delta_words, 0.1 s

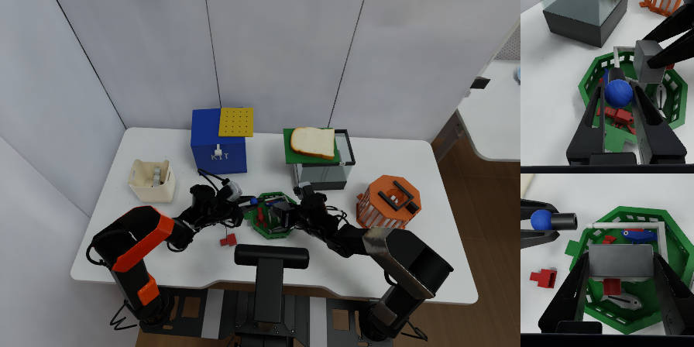R 69 841 431, -56 53 64, 83 38 41, 54. L -14 823 439, 85 32 42, 45 -2 -89, 23. Camera 933, 0 84 55, 100 0 0

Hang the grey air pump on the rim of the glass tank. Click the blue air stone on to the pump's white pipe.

R right 0 tipaway 0 close 41 L right 2 down 3 away 1 cw 1 close 23
